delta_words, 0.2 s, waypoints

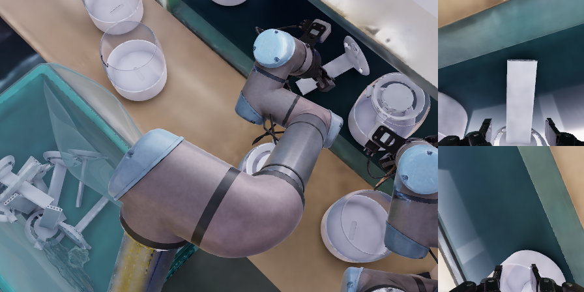R 437 934 298, 33 85 40, -84 46 -28, 36. L 270 989 530, 54 80 27, -45 0 89, 68. Camera 1066, 0 95 31, 100 0 0

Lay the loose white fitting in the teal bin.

R right 0 close 1 L right 7 down 22 away 9 tipaway 0
